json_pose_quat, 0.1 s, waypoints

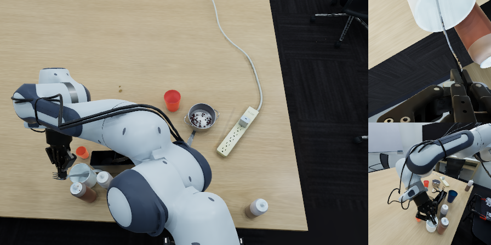R 398 486 169, -71 7 -70, -42 -84 34, 6. Camera 171 92 986, 46 -1 -89, 0 -100 1
{"arm": {"position": [0.398, 0.486, 0.169], "rotation": [0.078, 0.882, -0.271, -0.378], "gripper": 0.006}}

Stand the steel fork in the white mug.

{"arm": {"position": [0.398, 0.487, 0.170], "rotation": [0.077, 0.882, -0.271, -0.378], "gripper": 0.029}}
